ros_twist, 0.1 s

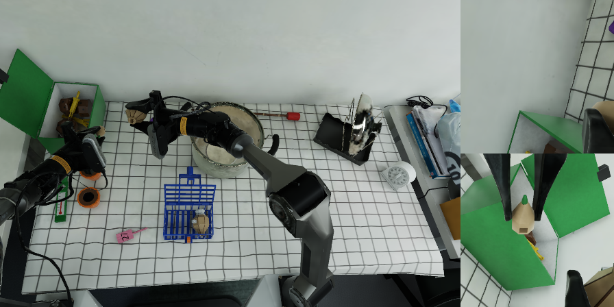R 429 111 233, 34 91 -26, 41 10 90, 46. L 421 213 154, 82 -42 -39, -51 -22 -83, 23. Camera -1 12 864, 44 -19 -88, -10 -98 16

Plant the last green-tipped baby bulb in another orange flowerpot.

right_twist: {linear: {x: -0.015, y: 0.019, z: 0.141}, angular: {x: -0.03, y: -0.45, z: -0.21}}
right_gripper: {position: 0.000}
left_twist: {linear: {x: -0.052, y: 0.079, z: -0.004}, angular: {x: 0.16, y: 0.17, z: 0.46}}
left_gripper: {position: 0.000}
